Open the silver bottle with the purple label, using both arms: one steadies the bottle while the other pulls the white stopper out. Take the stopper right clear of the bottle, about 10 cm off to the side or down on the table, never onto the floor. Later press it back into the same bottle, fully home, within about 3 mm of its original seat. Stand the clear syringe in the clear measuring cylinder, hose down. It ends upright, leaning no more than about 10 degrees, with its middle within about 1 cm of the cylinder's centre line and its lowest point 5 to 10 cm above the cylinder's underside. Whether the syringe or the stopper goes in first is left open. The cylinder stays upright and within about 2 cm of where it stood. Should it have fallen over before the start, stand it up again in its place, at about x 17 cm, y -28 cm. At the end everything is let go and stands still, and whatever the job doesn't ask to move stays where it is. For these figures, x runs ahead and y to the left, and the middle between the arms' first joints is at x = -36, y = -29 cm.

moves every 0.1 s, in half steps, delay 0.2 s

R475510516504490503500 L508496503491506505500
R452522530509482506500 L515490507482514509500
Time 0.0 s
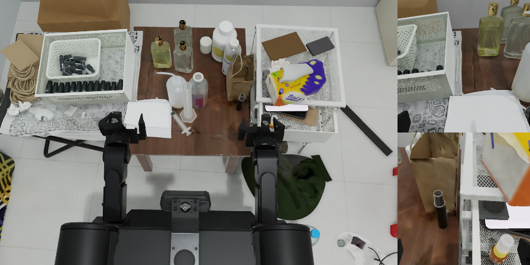C569 R554764364501539592600499499099e563773247 L442760367504534594600500496099e427774251

R443532535507478505500 L514474515486516510500
R456528531504484503487 L522454522484518509500
R463520524504486503487 L537452523478520512500
R454520530506482503493 L545440532484522511500
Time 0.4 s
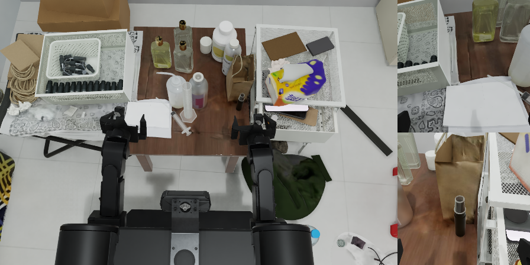C569 R546767368491533594600501510096e564773250 L444762368509549587599503489099e424773258

R444524539508476503500 L547440533484520509500
R451524538508478503500 L536458525486516510500
R460524540506480503500 L545460530484516507500
R458526539507476505500 L551466531476516510500
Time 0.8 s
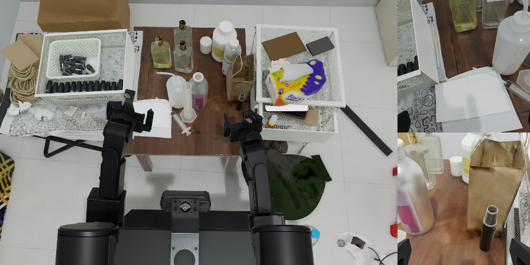C569 R535770374477527594597503523085e564773255 L452753372515563576597507475099e422769275

R469520537506480503500 L549462535484516507500e493460594
R475522536506480501500 L556460536487516506493e408406616
R469520537509474504500 L551474531480516511493
R480520531504482501500 L512478533490512525500
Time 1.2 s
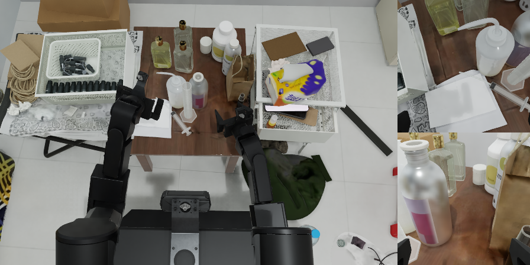C569 R528773380464521591593504536085e566772262 L460746377519572567594507466099e423764291

R488518530506482501500 L517478527492508513479e454404575
R477516528511472506500 L536496513486510508479e476416565
R486520532508474503500 L533484532487510516489
R499516528506480501500 L541472542483512513500
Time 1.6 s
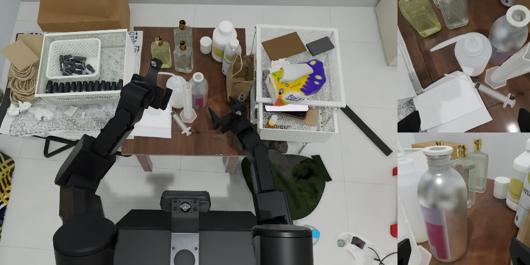C569 R520775385446511583584503554085e571769271 L470742381522581554590505456075e406741313

R497514518506480501500 L553474546481512513500e524386583
R500514512500488500500 L535486531488506508500
R502510513502488498500 L535494533490506510500
R499504508508482501500 L547506535482510509500e547440545
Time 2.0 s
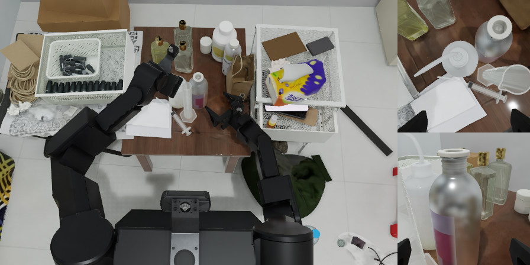C569 R517777389433504575575502567085e575764282 L479737387521588543585506448070e407722327

R501508514506482499500 L565496546480514511500e567420557
R507506516502490498500 L538484539492506509500
R501506516 L531512534486504508500
R491506515 L535538531482510511500e554452528
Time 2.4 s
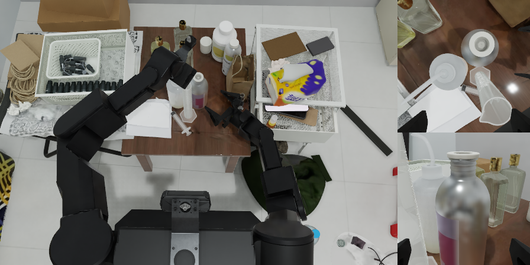C569 R516777390425499567567500575085e577761288 L489736393519593532580505440070e416711336

R487502516 L544536538482508511500e567440532
R487498514 L530512536492506513500
R482498511 L515518527488504508500
R482496511 L507532518488504508500
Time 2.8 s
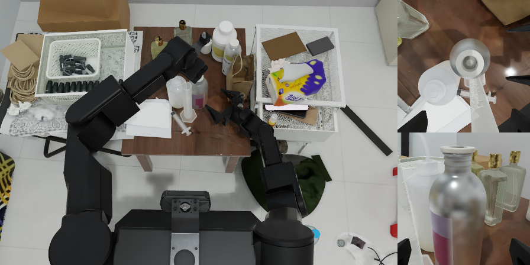C569 R516778392425501566566500575085e577760291 L497742397515597521575503434070e426703341

R486496512 L505528515491502506500e530462512
R488494510 L506518511493502505500e527454511
R488496510 L495506517500502512500
R488496508 L502506513497502506500
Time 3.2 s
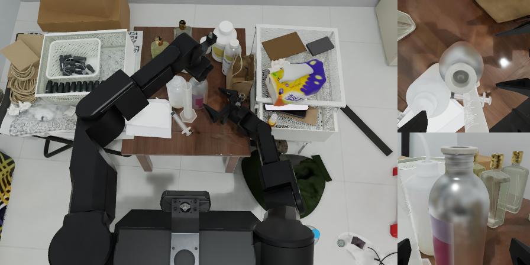C569 R514778393425501566566500575085e576759292 L501748399513598512572499431070e433699342

R488496508 L509512506495504503500
R488496508 L507512507495502503500e526470505
R488496508 L505510507495502503500e528466505
R489494506 L493500515501502508500
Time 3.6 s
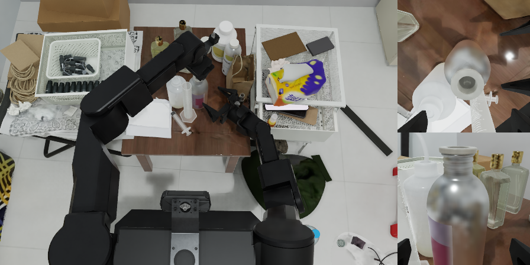C569 R514778394425501566566500575085e576759293 L501749401510599511571501429070e437696343

R491494505 L498496510
R493494505 L499496504
R493494505 L502496502
R493494505 L502496502
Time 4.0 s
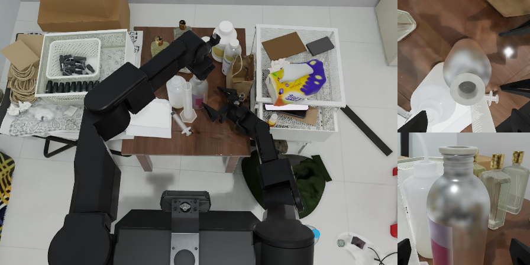C569 R513778394425501566566500575085e575759293 L501751402509599508570500428070e440692344

R493496503 L502496502
R496498501 L502494502
L502494500
hold
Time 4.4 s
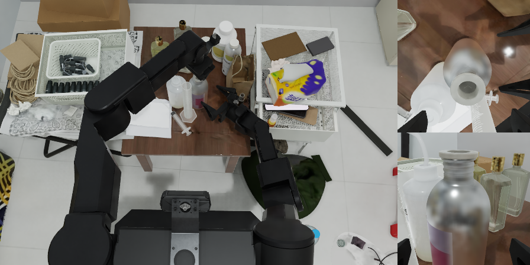C569 R512777395425501566566500575085e575759294 L501751402508599508570500428070e441692344

hold
hold
R481500513 L502508500
R463502524 L502514500
R454496532 L500520500
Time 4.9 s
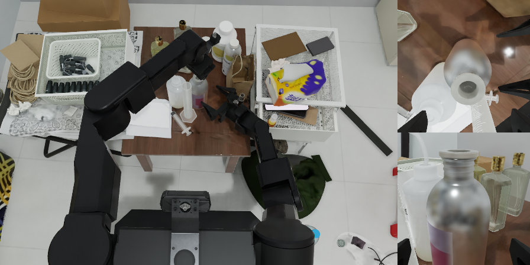C569 R512778395425501566566499575085e574759295 L502751402509599508570500428070e441692344

R463498528 L498524500
R482504519 L496524499e508492501
R489508514 L499528496498498502495e510490502
R487508514 L491522503503500507495
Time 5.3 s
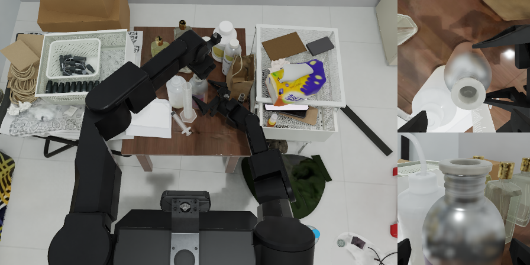C569 R504777400424500565565499576085e569757301 L503752402510599508569499428070e442692344

R486502512 L497506508
R492500509 L497510506
R499502504 L497514504
R502504502 L496516501
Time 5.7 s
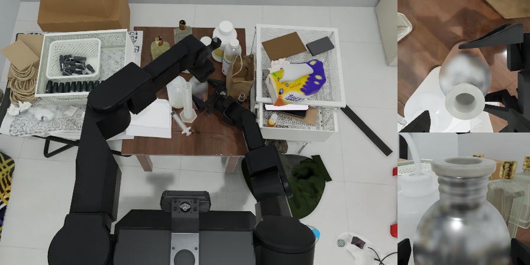C569 R501777403424500565565500576085e566755304 L503756402509599508569500428065e443691344

L496520499e510496500
L496526499e512496500
L493518503
R500500500500500500473 L497504506
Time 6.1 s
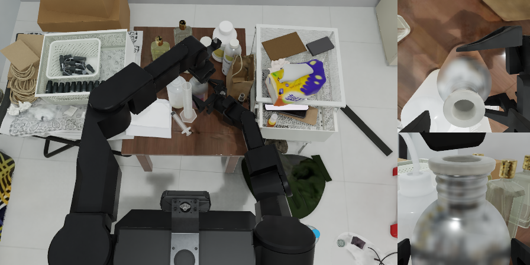C569 R501778403424501566566500576085e566755304 L503758402510599509570499428065e444691344

R500500500500500500473 L497500504
R500500500500500500483 L497500504
R500500500500500500483 L497500504
R500500500500500500483 L497500504
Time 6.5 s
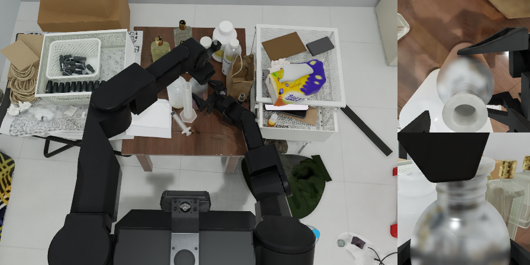C569 R501778403425501566566500575076e566755304 L503760402509599508569500428065e445691344

hold
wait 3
L498504502500500500494
L496508501500500500494
L496508501500500500492
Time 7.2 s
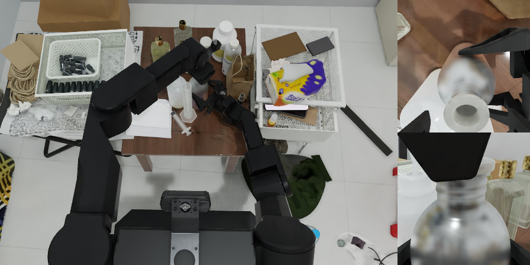C569 R501778403425501566566500575076e566755304 L503760402509599509570500428063e445691344

L496508499
L496508497
L496508497
L496508497
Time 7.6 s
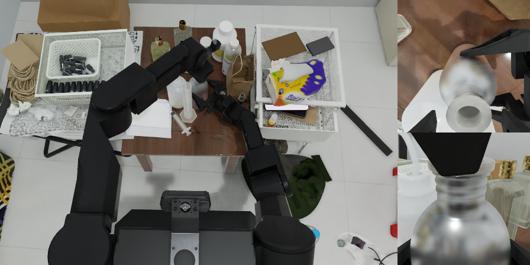C569 R501778403425501566566500575076e566755304 L502760403509599509569500428054e445691344

L496508497
L496506497498498500461
L498506498498500500461
L498504498498500500476
L498504498498498500480
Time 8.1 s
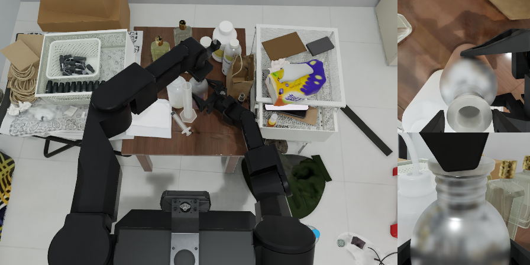C569 R501778403425501566566500575076e566755304 L502760403509599509569500428040e445691344

L498504500500498500480
L500504498500500500480
L501494496
L501484496
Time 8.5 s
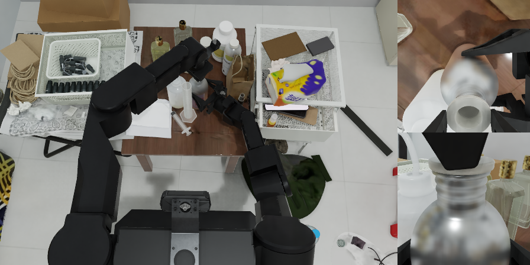C569 R501778403425501566566500575076e566755304 L502760403509599509570501428036e445691344

L502458498
L502432498
L504396503
R506500501 L506374501e484418499
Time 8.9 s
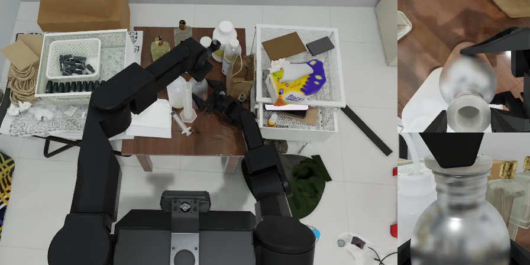C569 R501778403424501565565500576076e566755304 L502758402508599508570501429036e444689344

R506500501 L499390471505502497490e456422496
R506500501 L482414444506504503490
R506500501 L478460417500508500490
R504500501 L486484416500508498490
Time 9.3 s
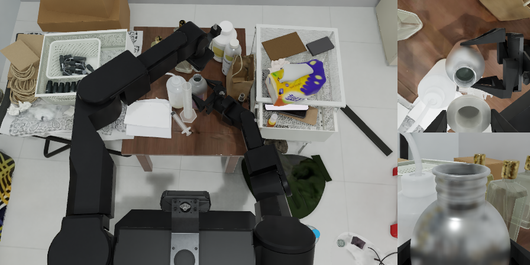C569 R501778403424501565565500576076e566755304 L501739400509599509572500431036e439678344

L496488422502510498490e455466488
L499488447502508500490e479458490
L490482464503506505490
L492484466
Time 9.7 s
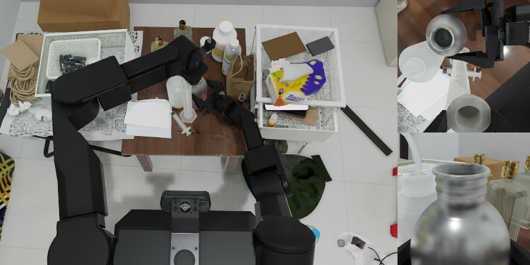C569 R501778403424501565565500576076e566755304 L498738387510599507572498430036e427675342

L490490464
L493488468e485466491
L497488473e493462493
L491484484506504503490
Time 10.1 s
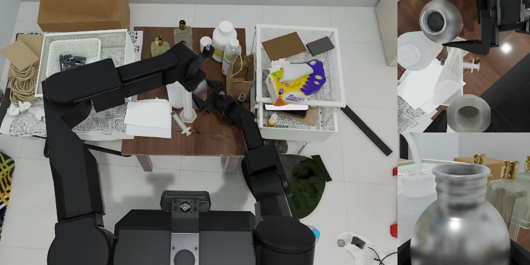C569 R501778403424501565565500576076e566755304 L496738380509599507571499429036e424672341

L493486484
L491490480
L493488481
L495488483e495470493
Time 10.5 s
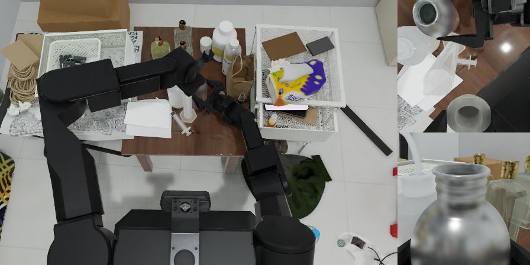C569 R501778403424501565565500576076e566755304 L495737377508599508570500429036e423668341

L497488491e499470494
L494484499
L500488500
L500490498
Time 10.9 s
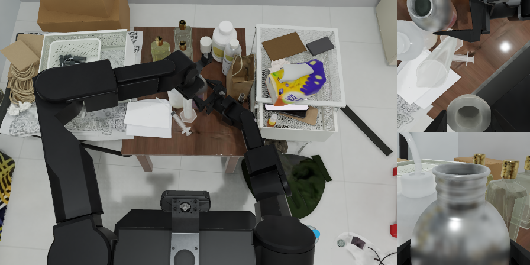C569 R501778403424501565565500576076e566755304 L494737375508599508570500429036e423666340

L500490498
L500490498
L500490500
L500494500
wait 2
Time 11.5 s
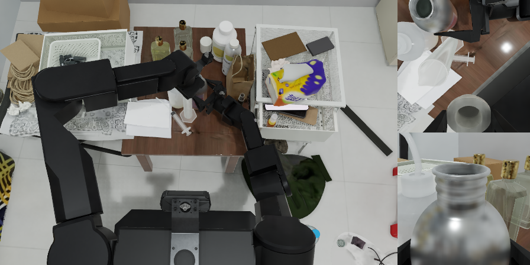C569 R501778403424501565565500576076e566755304 L494736375508599509569500428036e423665340

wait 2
L507500530505500505490
L514502559510500510490
L522500583516498513490
L528500582516496513490
L521500585516496513490
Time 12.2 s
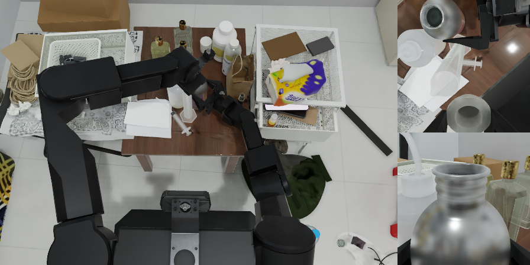C569 R501778403424501565565500576076e566755304 L496736380505599513568506427036e427664340

L519500585514496513490
L517518578514494513490
L516536572514496513490
L510542546506496509490
